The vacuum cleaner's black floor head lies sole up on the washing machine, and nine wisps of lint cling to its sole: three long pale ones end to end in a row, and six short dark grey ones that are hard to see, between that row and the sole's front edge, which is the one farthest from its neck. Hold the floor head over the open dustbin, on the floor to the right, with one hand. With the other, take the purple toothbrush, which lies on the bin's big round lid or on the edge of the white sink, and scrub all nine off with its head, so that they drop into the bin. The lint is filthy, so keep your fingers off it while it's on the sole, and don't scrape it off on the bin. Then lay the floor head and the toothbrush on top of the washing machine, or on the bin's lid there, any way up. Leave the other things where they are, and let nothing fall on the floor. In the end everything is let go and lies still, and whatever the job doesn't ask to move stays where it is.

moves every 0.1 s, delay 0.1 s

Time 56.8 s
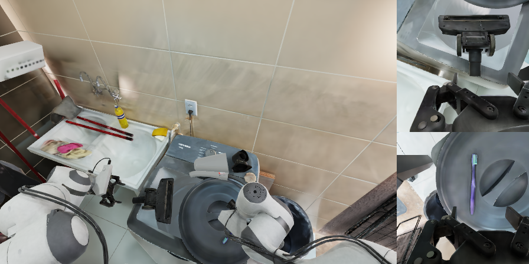C545 R540726332502599513430492571087e615620241 L396737370555582516500519402088e410615275

done
